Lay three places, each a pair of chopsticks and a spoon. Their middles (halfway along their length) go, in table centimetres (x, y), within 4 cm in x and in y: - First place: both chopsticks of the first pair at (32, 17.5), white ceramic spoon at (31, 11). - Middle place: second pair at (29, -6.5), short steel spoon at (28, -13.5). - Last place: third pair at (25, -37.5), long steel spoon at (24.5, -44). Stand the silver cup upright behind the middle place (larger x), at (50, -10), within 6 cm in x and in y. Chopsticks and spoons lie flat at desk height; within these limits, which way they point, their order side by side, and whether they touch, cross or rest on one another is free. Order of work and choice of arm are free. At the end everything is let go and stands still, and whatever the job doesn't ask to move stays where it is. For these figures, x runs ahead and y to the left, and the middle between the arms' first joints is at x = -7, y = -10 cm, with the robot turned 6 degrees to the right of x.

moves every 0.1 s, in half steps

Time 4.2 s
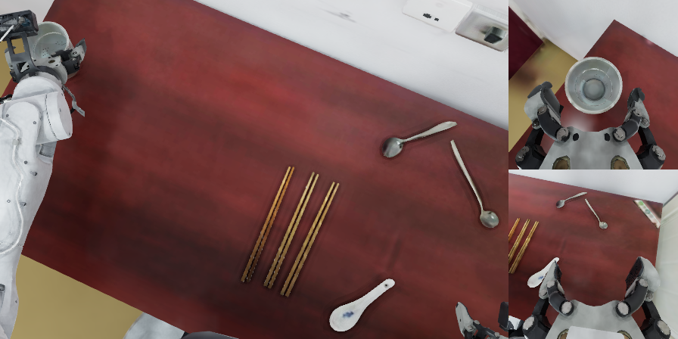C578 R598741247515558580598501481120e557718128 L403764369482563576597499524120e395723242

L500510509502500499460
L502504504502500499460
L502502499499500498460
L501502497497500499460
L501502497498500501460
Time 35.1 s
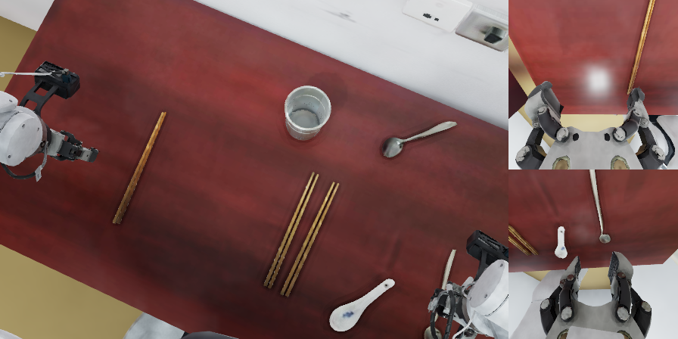C578 R582754246497600493583498444053e609684173 L415761318507598518593501462120e391628275

R491496508485508506500 L440480517
R478498510486510508500 L434480520
R477500508488510507500 L435484517
R470506511506504504500 L442486517
R474504509509506492500 L467492510
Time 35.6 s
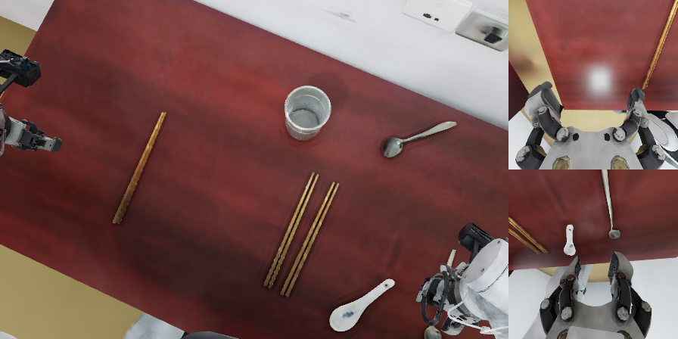C578 R576754248490599487579500439053e610680182 L399757322507598518593500463120e387626270

R460506502513512484500e496304571 L464492511
R456508508521520473500e487270591 L476494506
R476506500527530458500e477274588 L486496504
R512508486531544445500e474308570
R529510477532550438500e473358558
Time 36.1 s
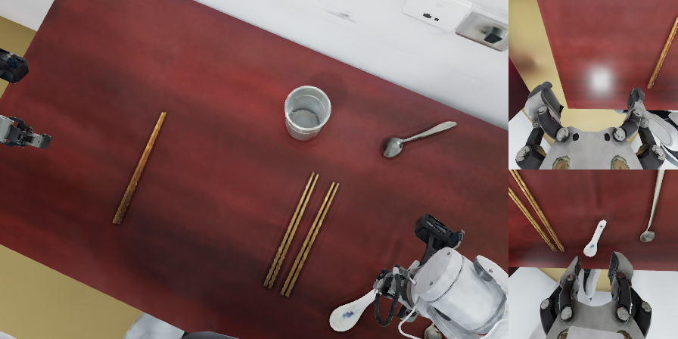C578 R558755255489599502579510440053e609665192 L395756323507598518593501463120e386626269

R535514470534552433500e471396563
R533514466535550430500e462422584
R531514460534548428500e448440612
R527514458534548427500e433462636
R529514457532544427500e420484648
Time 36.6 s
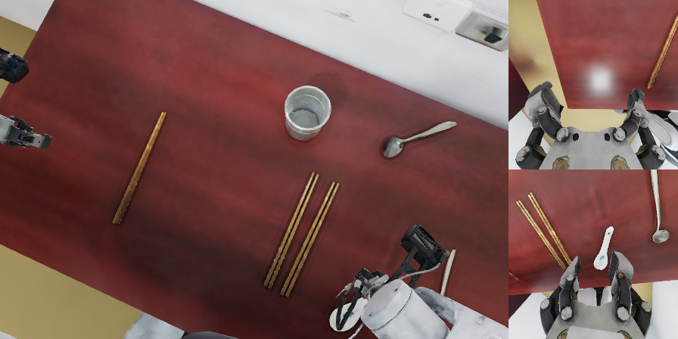C578 R553757257511596524567510427053e604656205 L395756323507598518593500463120e386626269

R533514455526540430500e413502647
R528512453519532439500e410512635
R522506460511518456500e426508600
R505508476503506477500e446504562
R498510494502502490500
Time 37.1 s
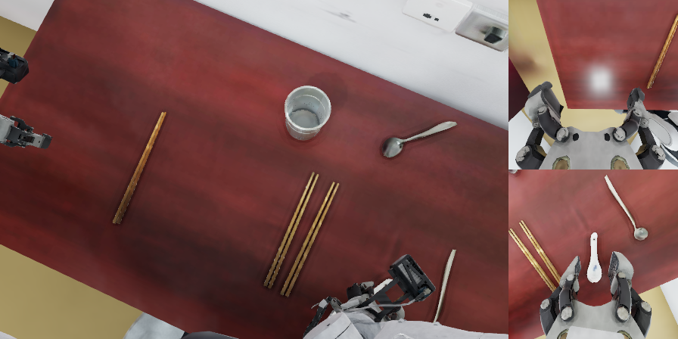C578 R556760252544584530556501417053e589656226 L395756323507598518593500463120e386626269

R498510501503502492500
R497512497504504494500e460496535
R496512500504502494500e451488539
R499506503503500492500
R503502503
